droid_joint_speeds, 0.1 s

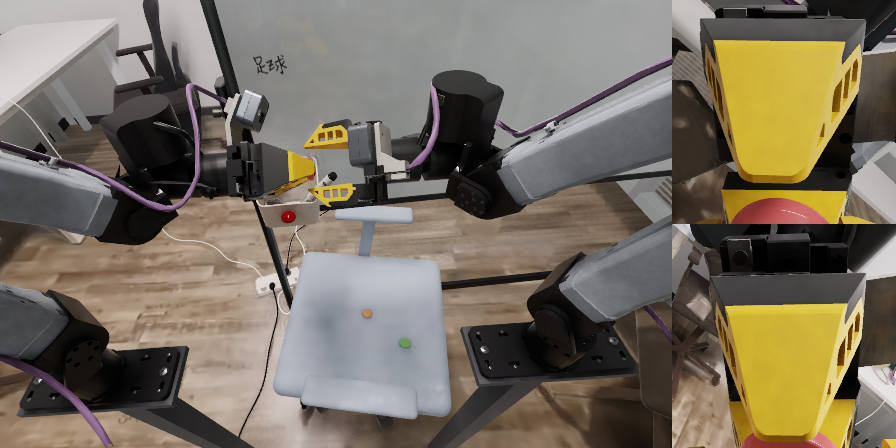R joints 38 75 22 51 -52 -46, 177 -10 1144, 0 100 -1, 71 1 70, 48. L joints -39 77 23 53 51 -45, 177 2 1143, 0 -100 -1, -70 -1 72, 30. Camera -166 -35 1418, 66 1 -75, -5 -100 -6

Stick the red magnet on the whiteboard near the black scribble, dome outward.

[-0.31, -0.48, 0.06, -0.95, -0.25, -0.36, 0.48, 0.17, -0.70, -0.19, -0.73, -0.26, 0.28, 0.76]
